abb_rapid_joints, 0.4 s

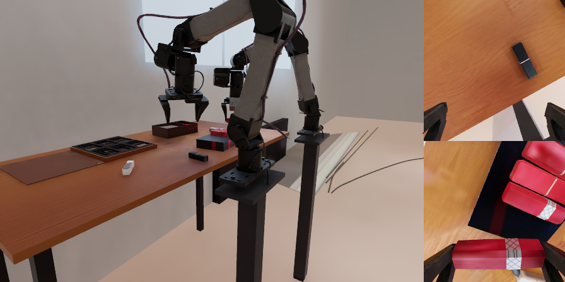R joints 40 107 79 -60 0 -82, 268 -88 99, 2 2 -100, 85 53 3, 74. L joints -1 74 57 -61 8 33, 249 282 152, 21 -14 -97, -57 -82 0, 89. Camera -290 914 287, 54 -80 -24, -83 -56 0
T_ROB_R: MoveAbsJ [39.6,106.5,78.8,-60.3,0.0,-82.4], vmax, fine, tool0;
T_ROB_R: g_MoveTo 73.6;
T_ROB_L: MoveAbsJ [-1.2,74.0,56.8,-60.7,8.2,33.1], vmax, fine, tool0;
T_ROB_L: g_MoveTo 89.2;

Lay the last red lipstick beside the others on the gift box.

T_ROB_R: MoveAbsJ [49.3,128.1,111.8,-73.3,-0.1,-48.2], vmax, fine, tool0;
T_ROB_R: g_MoveTo 63.4;
